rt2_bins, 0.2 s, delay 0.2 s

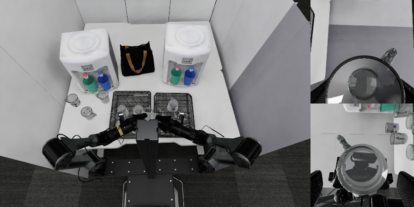R 174 -36 265, 42 91 -1, -2 0 -100, 85. L 191 32 262, 45 -89 0, 1 1 100, 70. Camera -162 -4 1091, 47 -2 -88, -3 -100 1

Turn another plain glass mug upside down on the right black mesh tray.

0 128 129 127 128 128 127 85 128 128 128 128 128 128 181
